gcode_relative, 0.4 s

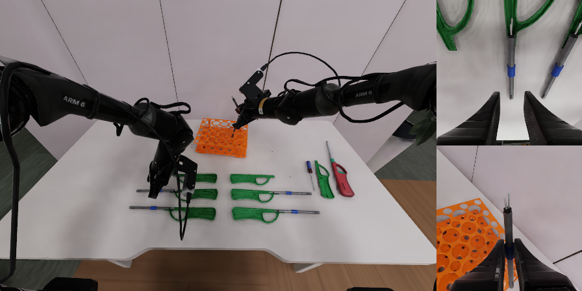R 517 -68 173, 75 43 -50, 64 -66 39, 10. L 284 192 57, -1 44 -90, -100 -1 1, 23. Camera 22 2 479, 71 1 -70, 2 -100 1

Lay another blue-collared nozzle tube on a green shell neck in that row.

T1 G91 G1 X-56.5 Y-50.8 Z-19.4 A-22.3 B14.0 C0.6 S1.8
T2 G91 G1 X0.0 Y0.0 Z0.0 A0.0 B0.0 C0.0 S24.1
